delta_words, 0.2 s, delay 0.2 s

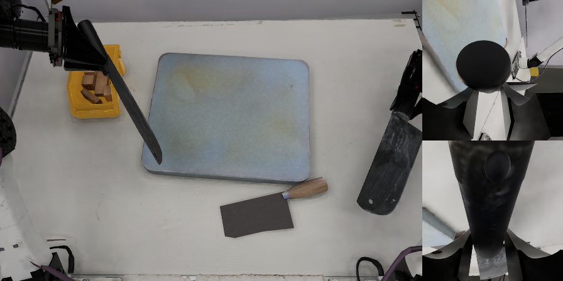R 404 627 376, -10 99 -3, 86 7 -50, 39. L -244 527 437, 92 37 16, 40 -87 -30, 31. Camera 736, -2 90 43, 100 3 0

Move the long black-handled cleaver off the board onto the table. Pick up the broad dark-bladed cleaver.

R right 12 up 27 away 6 tipaway 4 ccw 8 tipleft 1 close 39 L right 0 close 31
